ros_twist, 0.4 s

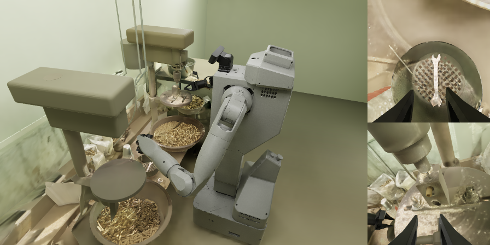R 415 -232 497, 91 26 -32, 13 -91 -38, 26. L 550 163 157, 18 -43 -89, -98 -15 -13, 38. Camera -145 1185 1240, 31 -76 -56, -93 -38 0

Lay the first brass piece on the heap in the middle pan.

right_twist: {linear: {x: 0.032, y: 0.011, z: -0.011}, angular: {x: -0.03, y: -0.03, z: -0.01}}
right_gripper: {position: 0.026}
left_twist: {linear: {x: 0.000, y: 0.000, z: 0.000}, angular: {x: 0.00, y: 0.00, z: 0.00}}
left_gripper: {position: 0.038}
